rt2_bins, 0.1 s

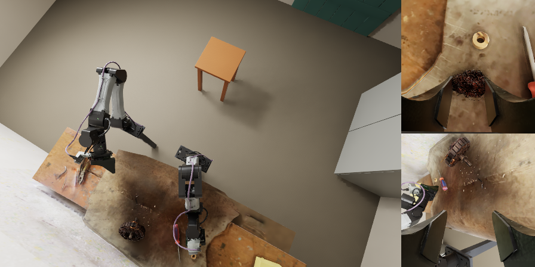R 243 -94 280, 80 42 -42, -4 -67 -74, 69. L 386 449 99, 75 46 -48, 52 -85 -1, 46. Camera 99 328 1278, -21 -11 -97, -45 89 0

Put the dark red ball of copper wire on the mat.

0 128 128 128 128 128 128 52 128 128 128 128 128 128 231
